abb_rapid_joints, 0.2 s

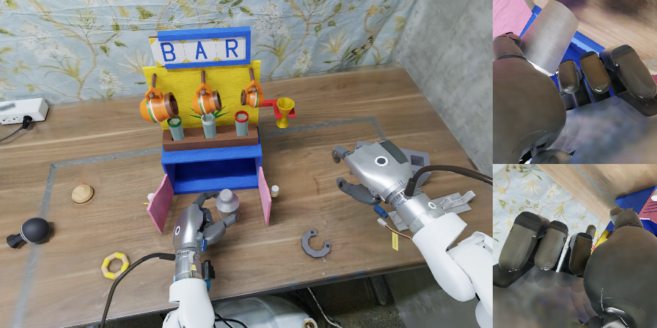R joints -132 -78 36 -151 -41 -44 -5, 437 -244 236, 55 -4 -84, -83 7 -55, 28, tips -53 -141 235, -52 -180 236, -22 -139 139, -2 -145 133, 13 -153 127. L joints 75 16 30 -114 30 21 22, 479 -2 84, 40 -76 -51, 84 52 -11, 53, tips -57 140 219, -60 208 220, -21 150 135, -3 156 125, 14 163 110. Camera 108 26 793, 57 -12 -82, -20 -98 0
T_ROB_R: MoveAbsJ [-131.8,-77.6,35.8,-150.7,-40.7,-44.2,-4.9], vmax, fine, tool0;
T_ROB_R: g_MoveTo 28.3;
T_ROB_R: Set_thumb [-52.8,-141.3,235.1];
T_ROB_R: Set_index [-52.0,-180.5,235.9];
T_ROB_R: Set_middle [-21.6,-139.5,139.5];
T_ROB_R: Set_ring [-1.9,-144.7,133.5];
T_ROB_R: Set_little [12.7,-153.3,126.5];
T_ROB_L: MoveAbsJ [75.0,15.6,30.4,-113.9,29.8,21.0,21.7], vmax, fine, tool0;
T_ROB_L: g_MoveTo 53.2;
T_ROB_L: Set_thumb [-57.2,139.8,219.2];
T_ROB_L: Set_index [-59.6,208.4,220.1];
T_ROB_L: Set_middle [-20.6,150.5,135.3];
T_ROB_L: Set_ring [-3.0,156.5,125.4];
T_ROB_L: Set_little [14.2,163.4,110.0];

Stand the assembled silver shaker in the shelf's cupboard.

T_ROB_R: MoveAbsJ [-126.5,-87.4,22.6,-148.4,-49.9,-55.9,-4.9], vmax, fine, tool0;
T_ROB_R: g_MoveTo 29.0;
T_ROB_L: MoveAbsJ [74.6,14.6,30.8,-113.9,30.2,21.7,22.1], vmax, fine, tool0;
T_ROB_L: g_MoveTo 10.0;
T_ROB_L: Set_index [-59.6,208.3,220.1];
T_ROB_L: Set_ring [-2.9,156.4,125.6];
